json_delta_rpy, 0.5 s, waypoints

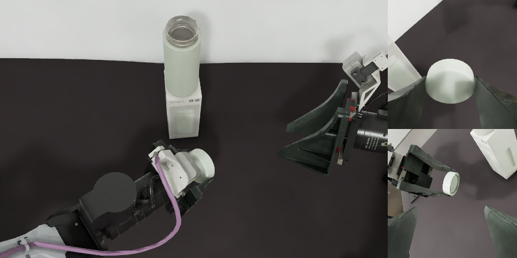R 269 -175 251, 31 93 -18, 74 -35 -57, 87. L 253 -30 158, 60 -79 -15, -80 -58 -12, 59. Camera 5 -3 849, 42 -3 -91, -1 -100 3

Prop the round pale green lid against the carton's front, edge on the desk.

{"right": {"position": {"x": 0.1, "y": -1.6, "z": 2.3}, "rotation": {"roll": 0.4, "pitch": -0.1, "yaw": 0.1}}, "left": {"position": {"x": 32.0, "y": 8.5, "z": -51.0}, "rotation": {"roll": 5.0, "pitch": 13.6, "yaw": 37.2}, "grip": 0.20}}
